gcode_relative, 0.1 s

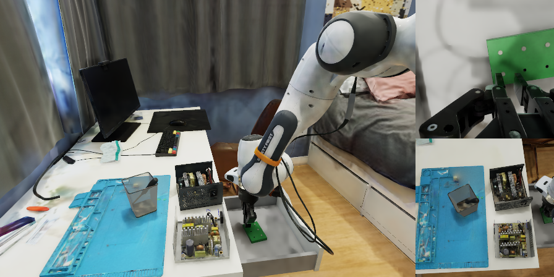R 556 45 -106, -1 0 -100, -94 35 1, 15. Camera -1 456 535, 83 -38 -40, -43 -90 -2

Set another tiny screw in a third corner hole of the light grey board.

G91 G1 X0.1 Y0.1 Z-1.2 A0.0 B0.0 C0.0 S14.3
